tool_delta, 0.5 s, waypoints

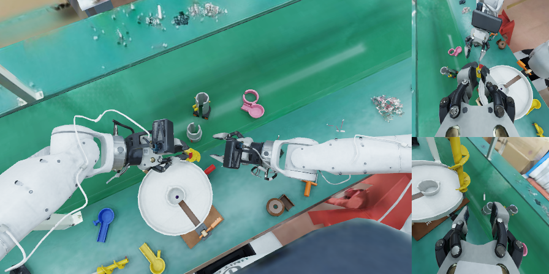R 24 699 212, -91 33 24, 14 -29 95, 49. L -56 597 164, 85 50 14, 10 11 -99, 6. Camera 910, 0 95 33, 100 0 0

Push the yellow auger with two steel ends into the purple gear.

R500500500500500500501 L494556465466482516494
